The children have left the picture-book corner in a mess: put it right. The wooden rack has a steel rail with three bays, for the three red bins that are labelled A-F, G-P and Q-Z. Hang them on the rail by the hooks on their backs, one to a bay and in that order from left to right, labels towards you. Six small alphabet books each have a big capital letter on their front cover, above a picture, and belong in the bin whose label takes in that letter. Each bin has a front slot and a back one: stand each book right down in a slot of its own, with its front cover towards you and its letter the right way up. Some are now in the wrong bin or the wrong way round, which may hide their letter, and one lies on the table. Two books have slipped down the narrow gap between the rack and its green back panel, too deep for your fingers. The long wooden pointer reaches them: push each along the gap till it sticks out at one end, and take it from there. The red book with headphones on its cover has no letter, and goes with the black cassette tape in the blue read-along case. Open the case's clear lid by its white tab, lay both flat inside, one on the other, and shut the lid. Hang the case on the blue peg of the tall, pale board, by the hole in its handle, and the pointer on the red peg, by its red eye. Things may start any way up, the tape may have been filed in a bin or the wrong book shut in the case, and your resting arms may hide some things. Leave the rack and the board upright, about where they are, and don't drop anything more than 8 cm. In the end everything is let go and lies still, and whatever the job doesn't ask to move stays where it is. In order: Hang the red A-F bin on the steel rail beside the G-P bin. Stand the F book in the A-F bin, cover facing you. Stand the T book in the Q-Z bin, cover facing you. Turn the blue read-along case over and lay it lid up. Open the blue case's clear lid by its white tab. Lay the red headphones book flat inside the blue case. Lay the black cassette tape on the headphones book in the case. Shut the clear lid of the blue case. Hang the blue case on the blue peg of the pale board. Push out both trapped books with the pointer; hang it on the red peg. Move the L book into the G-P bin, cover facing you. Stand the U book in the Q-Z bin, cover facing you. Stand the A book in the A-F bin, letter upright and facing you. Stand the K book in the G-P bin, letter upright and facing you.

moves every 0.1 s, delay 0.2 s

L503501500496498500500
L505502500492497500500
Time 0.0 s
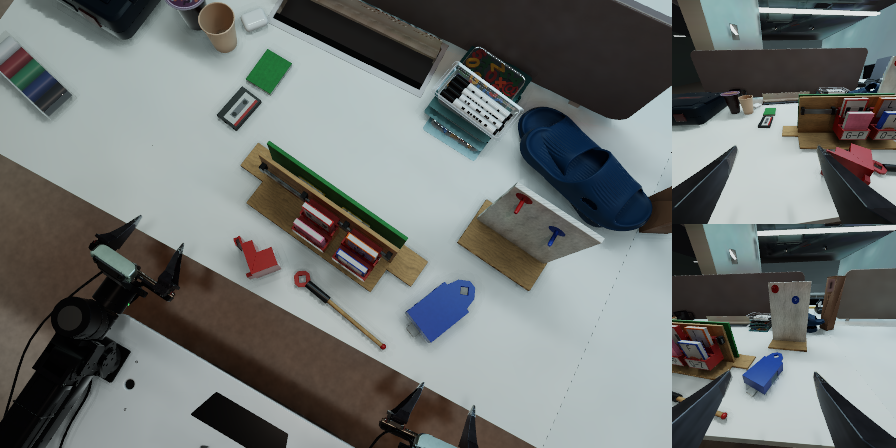C578 R552745227539503592592503461088 L428746295553501585585503447088

L507502501486493501500
L509503502483491501500
L509504503481489501460
L508505503481488500460
L509504502481489500468
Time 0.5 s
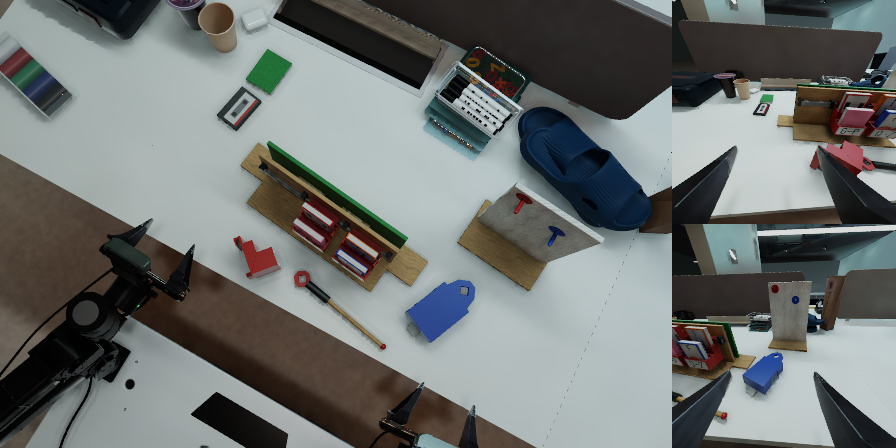C578 R552745227539503592592503461088 L434749295547522586588495453075

L510505501480489500487
L510506500480489500500
L510507500480489501500
L509507500480489501500
L510506499480490501500
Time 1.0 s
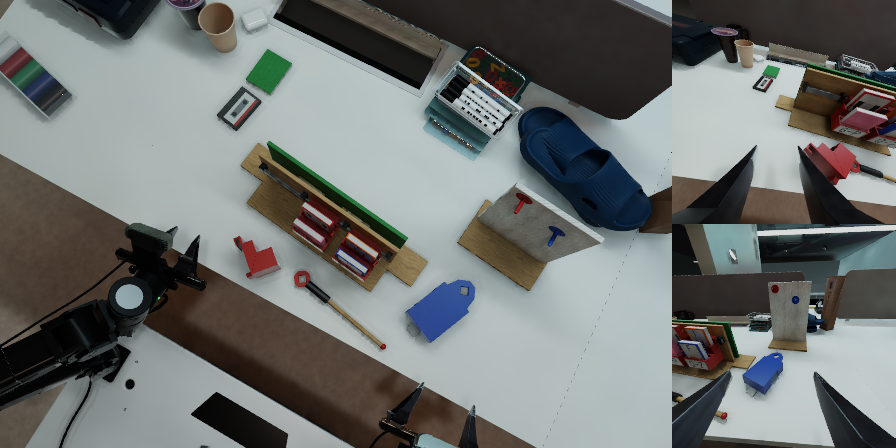C578 R552745227539503592592503461088 L440751295534550580594484470043

L510507498480490501500
L511507497480491501500
L511508497480491501500
L511507496480491502500
L511507496479491502500
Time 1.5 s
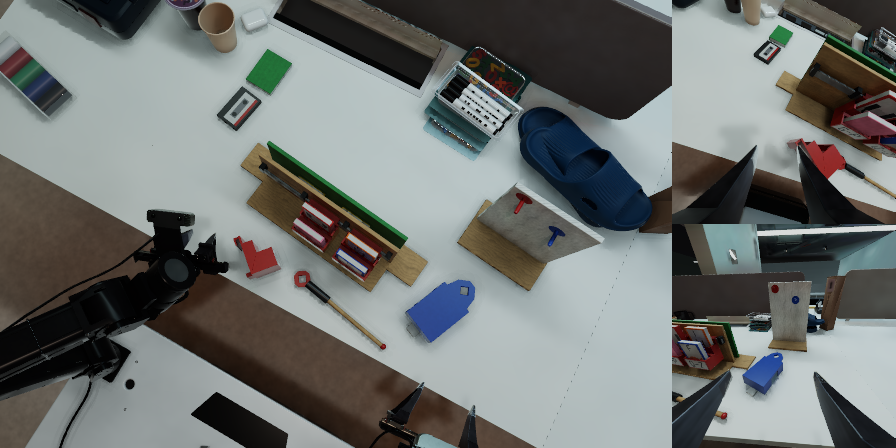C578 R552745227539503592592503461088 L446754295523573564597480489043

L510507496479491502500
L509507496479491502500
L510507495480491502500
L510506495480491503500
L510506495479491503500
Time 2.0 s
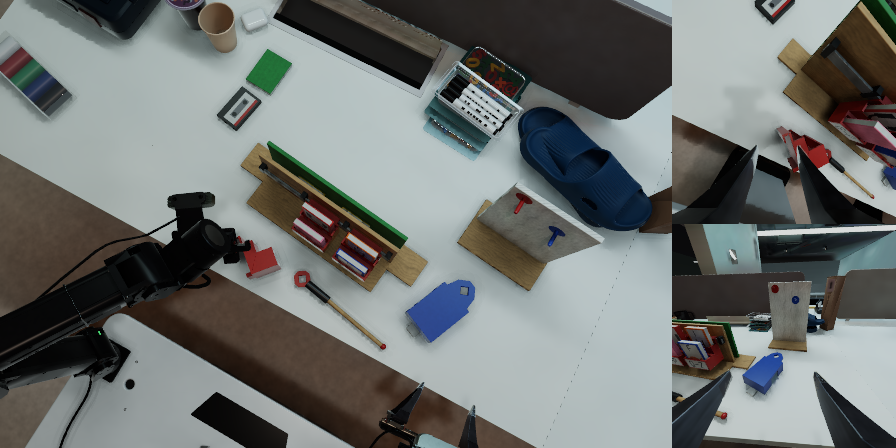C578 R552745227539503592592503461088 L452756295515589542598481507043

L509506494479491503500
L508505493479492503500
L503503494486495502500
L503502494488495502500
L503502496488495502500
